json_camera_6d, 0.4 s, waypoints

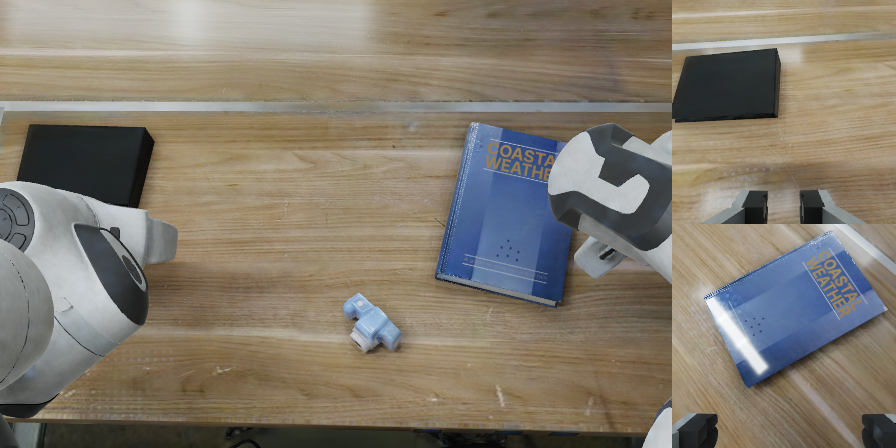R 331 -2 969, -12 32 94, 69 -66 31, 78. L -278 17 984, 4 5 100, 100 7 -4, 18. Camera 1040, 0 -43 -90
{"right": {"position": [0.331, -0.002, 0.969], "rotation": [-0.718, -0.682, 0.142, 0.686, -0.657, 0.313], "gripper": 0.078}, "left": {"position": [-0.278, 0.017, 0.984], "rotation": [0.077, -0.996, 0.048, 0.996, 0.075, -0.039], "gripper": 0.018}}

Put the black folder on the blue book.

{"right": {"position": [0.384, -0.062, 1.101], "rotation": [-0.920, -0.361, -0.151, 0.271, -0.867, 0.418], "gripper": 0.078}, "left": {"position": [-0.285, -0.010, 1.098], "rotation": [0.083, -0.985, -0.149, 0.995, 0.091, -0.048], "gripper": 0.019}}
